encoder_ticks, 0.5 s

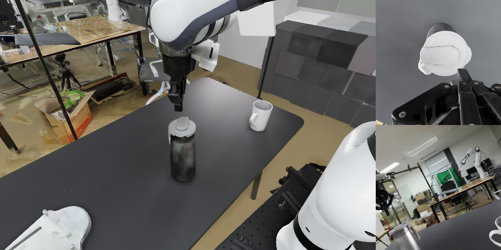R joints 8 -18 2 -137 2 119 -32, 435 84 320, 0 0 -100, -65 76 0, 0. Camera 5 398 687, 60 -49 -63, -63 -78 0
2138,1846,2075,484,2066,3407,1685,0

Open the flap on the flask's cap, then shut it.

2139,1872,2071,414,2065,3505,1631,0
